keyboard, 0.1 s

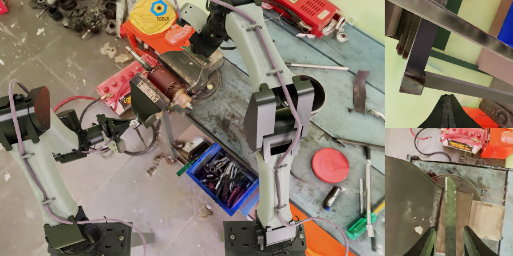R 9 631 482, -37 89 26, 59 1 81, 24. L -221 848 346, 85 23 47, 3 88 -48, 0. Camera 816, -1 93 36, 100 1 0

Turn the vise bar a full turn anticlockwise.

-
